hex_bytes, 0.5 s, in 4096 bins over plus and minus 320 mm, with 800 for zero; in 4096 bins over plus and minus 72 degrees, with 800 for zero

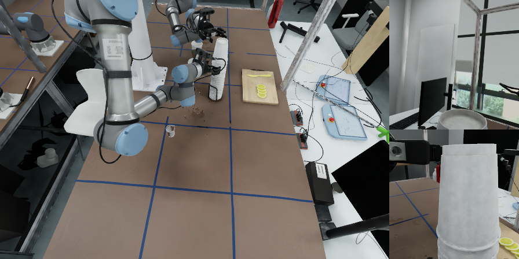R 122 715 939, 59 38 71, 77 0 -64, 81. L 145 603 1005, 49 -2 -87, -87 -8 -49, 88. Camera 1010, 2 82 57, 100 -2 0

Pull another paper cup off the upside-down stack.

80380883C8008008001248087FF84F800800800008
